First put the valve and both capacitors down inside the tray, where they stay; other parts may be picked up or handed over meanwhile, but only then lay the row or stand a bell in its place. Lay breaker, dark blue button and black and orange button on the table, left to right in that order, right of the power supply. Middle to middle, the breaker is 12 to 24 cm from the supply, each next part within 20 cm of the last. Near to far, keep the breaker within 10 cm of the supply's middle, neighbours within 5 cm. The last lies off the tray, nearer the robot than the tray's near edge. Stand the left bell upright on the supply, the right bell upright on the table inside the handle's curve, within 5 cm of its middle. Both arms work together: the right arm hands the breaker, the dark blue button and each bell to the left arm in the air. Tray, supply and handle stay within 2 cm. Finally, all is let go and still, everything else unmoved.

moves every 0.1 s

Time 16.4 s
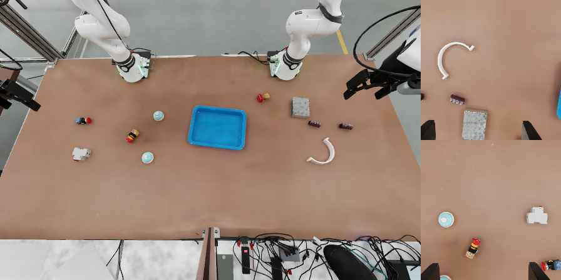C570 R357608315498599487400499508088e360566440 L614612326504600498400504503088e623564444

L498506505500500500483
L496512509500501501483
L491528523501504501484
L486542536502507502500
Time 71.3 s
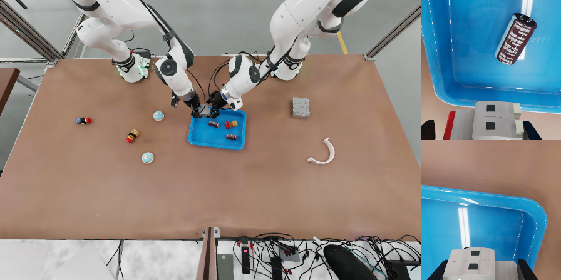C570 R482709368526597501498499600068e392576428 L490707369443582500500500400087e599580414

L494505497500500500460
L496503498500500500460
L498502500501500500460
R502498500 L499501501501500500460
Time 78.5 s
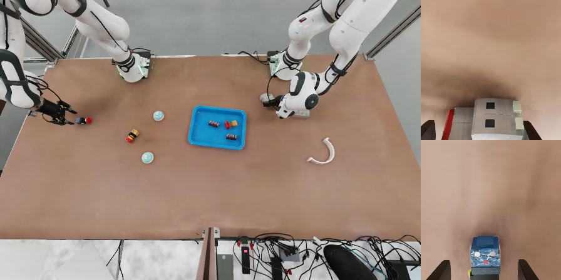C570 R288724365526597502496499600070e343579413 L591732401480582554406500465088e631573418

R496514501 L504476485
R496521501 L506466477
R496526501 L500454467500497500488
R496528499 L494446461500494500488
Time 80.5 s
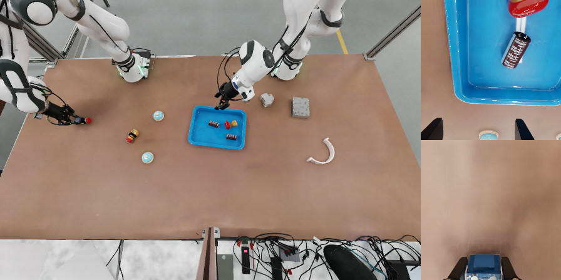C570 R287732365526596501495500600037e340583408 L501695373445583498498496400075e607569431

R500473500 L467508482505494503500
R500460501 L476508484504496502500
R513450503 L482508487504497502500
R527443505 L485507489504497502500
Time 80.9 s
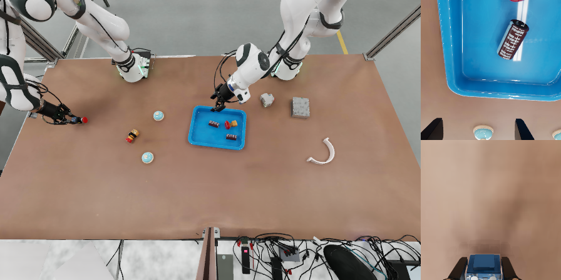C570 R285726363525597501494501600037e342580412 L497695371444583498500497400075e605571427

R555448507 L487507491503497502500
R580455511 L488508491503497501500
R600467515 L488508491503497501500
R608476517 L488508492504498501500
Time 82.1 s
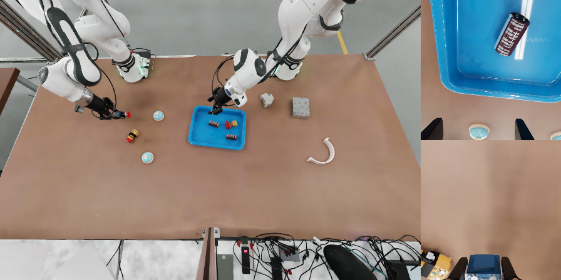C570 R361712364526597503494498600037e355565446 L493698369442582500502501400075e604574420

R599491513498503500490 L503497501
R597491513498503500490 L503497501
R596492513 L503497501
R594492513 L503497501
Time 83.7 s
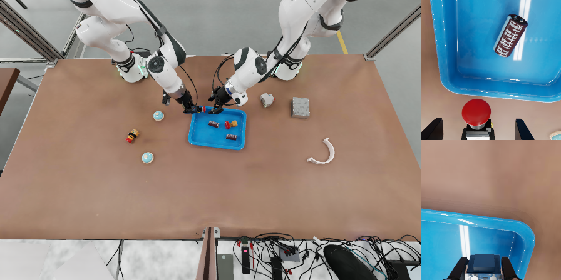C570 R473707371528596501498499600037e385572432 L494697369443582499502500400075e604573422

R523499497
R513498498
R506497499
R502497500
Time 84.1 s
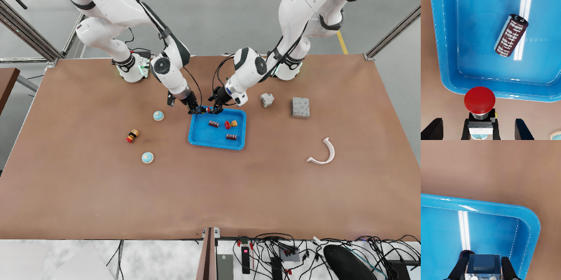C570 R478708370528596501498499600037e388574429 L494697369443582499502500400075e604573422

R500497501
R499497502
R499498502
R499498502
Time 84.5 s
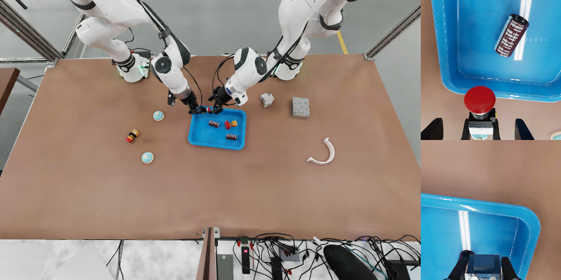C570 R478708370527596501498500600037e388574430 L494697369443582499502500400075e604573422

R499498501
R499498500
R498498500
R498498500
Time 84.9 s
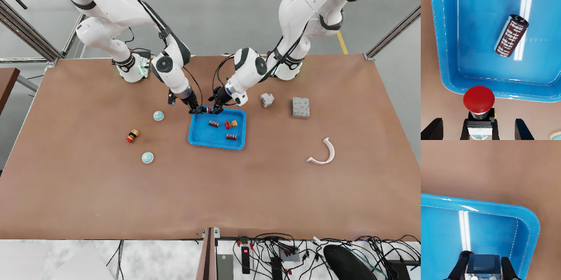C570 R478708370526597501498500600037e388574430 L494697369443582499502500400075e604573422

R499498500
R499498501
R499498501
R499498501
R499498501
R499498501 L494503499
L488506500
L484511500500499500500
L480515499
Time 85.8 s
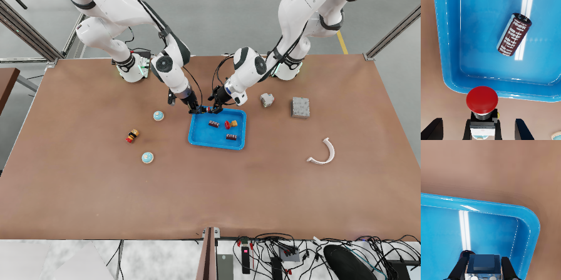C570 R478707370526597501498500600037e388574430 L493697370443582500502501400075e604574422

L478520496
L477524493
L477527492
L477529491
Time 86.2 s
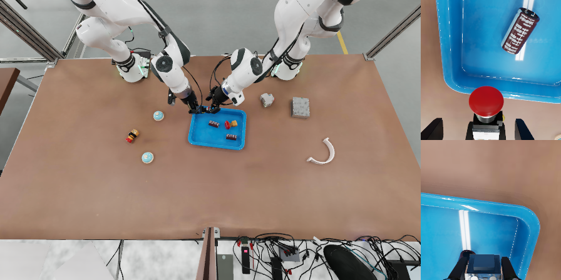C570 R478707370526597501498500600037e388574430 L490700371443582500503501400075e601575420

L479527491
L481523491
L484519491
L487515491
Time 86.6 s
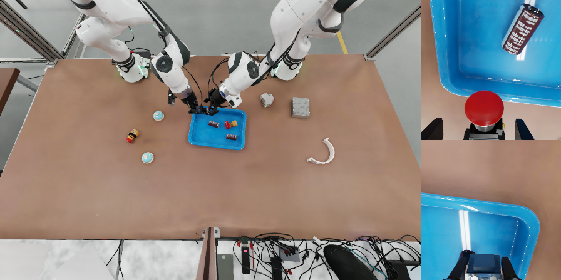C570 R478707370526597501498500600037e388574430 L488703371443582500503502400075e599578416

L489513492
L489512492
L490512493
L490513493
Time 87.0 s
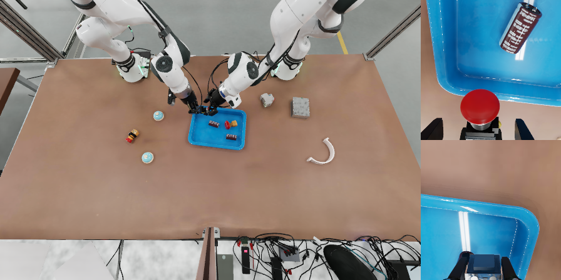C570 R478707370526597501498500600037e388574430 L487703370443582500503502400075e599578416

L491512495499500500460
L493510497499500500460
L496506498500500500460
L498502499500500500460
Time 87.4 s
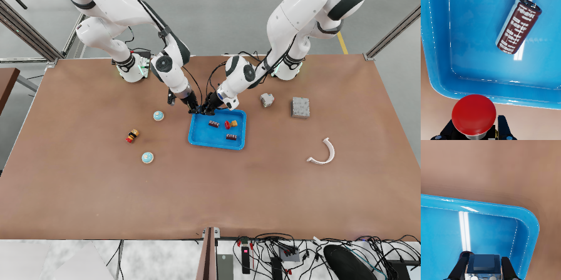C570 R478707370526597501498500600037e388574430 L485707369443582499503501400041e597581413

L500498499500500500460
R502499500 L502497499500500500461
R502499500 L502497499500500500461
R502499500 L502497499
R502499500 L502497499
R502499500 L502497499
R502499500 L502497499
R502499500 L502497499
R502499500 L502497499
R502499500 L502497499
R502500500 L502497500
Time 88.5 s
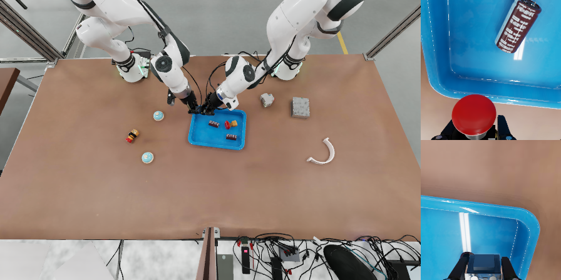C570 R478707370526597500498500600037e388574430 L485707369443582499503500400040e596582413

R502500501 L502498500
R502501501 L502498501
R502501501 L502499501
R502502502 L502499501
R502502502 L502499501
R502502502501500500530 L501500501
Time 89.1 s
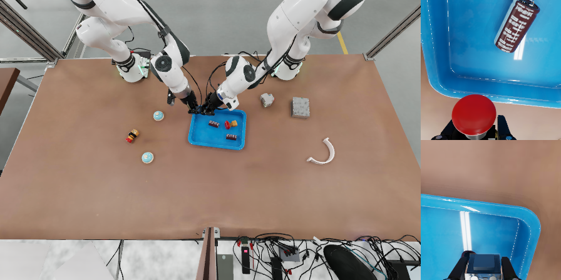C570 R478707370526597500498500600037e388574430 L485706369443582499503501400040e597581413

R501502502501500500530
R501502502501500500530 L501499501
R499502500501500500521 L501500502
R490499495501501500509 L506501504
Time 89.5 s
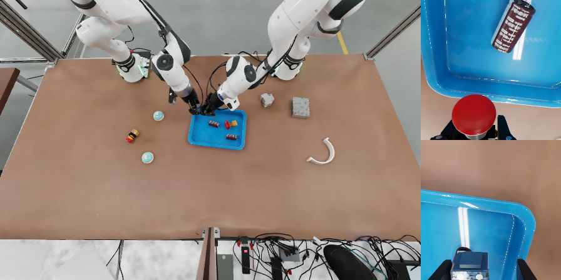C570 R479707372526596501497500600067e388573431 L485706367443582498504500400040e598581413

R482497494 L512502506
R470491494 L529502509500502500490
R460486497 L544503511500503500490
R439483496501495502500 L564505521499514500490
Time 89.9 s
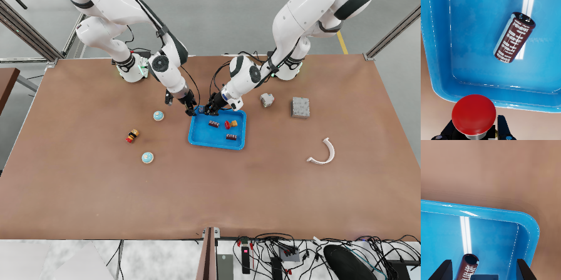C570 R474706369526597501498500600067e385572432 L492706369442581500501501400040e603580412

R423482494501490503500 L578506531498524499490
R409488489500481505500 L585507543499533499490
R402494485499474506500 L588507549499537499490
R401502483499469507500 L585507553498540499490
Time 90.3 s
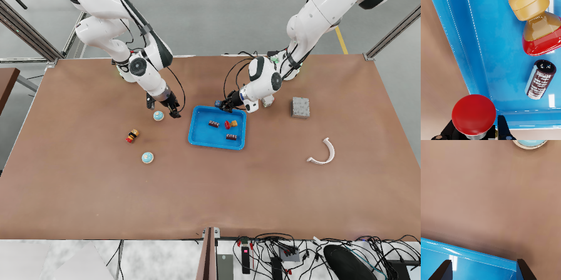C570 R449703365521598504479500598067e376569436 L516709380445581520469503405040e617574416

R402508481498466507500 L582507555497541499490
R403512479497465508500 L578510556496542499490
R405513478496464508500 L577514554495543499490
R406514478496464508500 L570524548495540499490
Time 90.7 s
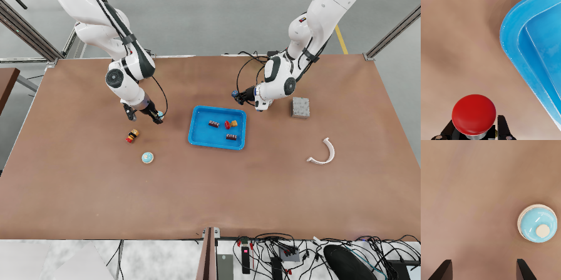C570 R421707357512599506446501584067e371568436 L540712397457580541433503426040e620569427

R406514478495464508500 L562531542496537500490
R408518478495465508500 L541537529497527501490
R411522478494465507500 L522540518499518503490
R425528480495472505500 L502535509500510505490
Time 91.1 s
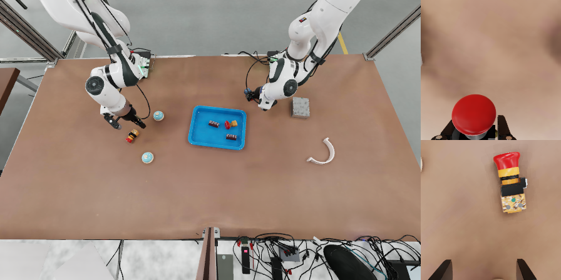C570 R394712350503600503421501561067e367568433 L558722405473584548417505445040e621569426

R437533483496478504500 L488532506500506507490
R458533488498486503500 L483527505500503507490
R473532491499491502500 L483524503500503506490
R485525494499494502500 L485519501500503505490
